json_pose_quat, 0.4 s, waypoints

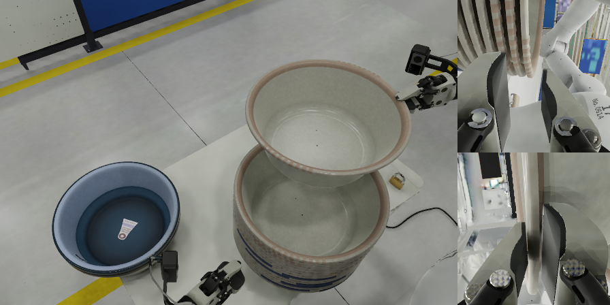R 429 -232 473, 40 91 -14, -7 -12 -99, 9. L 359 268 334, 20 -97 -13, 3 -13 99, 20. Camera 145 430 1043, 51 -35 -78, -56 -83 0
{"right": {"position": [0.429, -0.232, 0.473], "rotation": [0.644, -0.737, 0.158, -0.130], "gripper": 0.009}, "left": {"position": [0.359, 0.268, 0.334], "rotation": [0.656, 0.748, 0.079, 0.067], "gripper": 0.020}}

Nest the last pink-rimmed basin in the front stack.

{"right": {"position": [0.401, -0.171, 0.479], "rotation": [0.658, -0.748, 0.061, -0.052], "gripper": 0.000}, "left": {"position": [0.360, 0.268, 0.335], "rotation": [0.658, 0.745, 0.081, 0.069]}}
